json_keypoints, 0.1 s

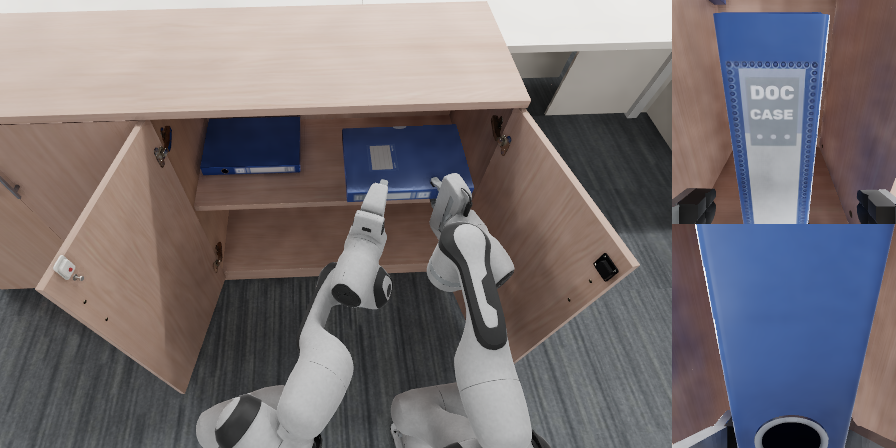R 455 -245 698, 92 38 0, 0 -1 -100, 35. L 432 -112 701, 93 -37 1, -1 1 100, 78. Camera -198 30 1542, 55 -2 -83, -4 -100 0
{"right": {"points": [343.9, -290.6, 698.5, 454.9, -244.6, 725.6, 454.7, -245.0, 670.2]}, "left": {"points": [320.8, -67.3, 700.4, 432.0, -111.4, 750.4, 432.5, -112.2, 652.4]}}

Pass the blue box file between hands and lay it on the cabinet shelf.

{"right": {"points": [377.8, -291.0, 688.6, 488.7, -245.2, 698.5, 488.7, -245.3, 678.5]}, "left": {"points": [276.0, -31.5, 701.3, 387.2, -76.0, 750.7, 387.7, -76.1, 652.9]}}
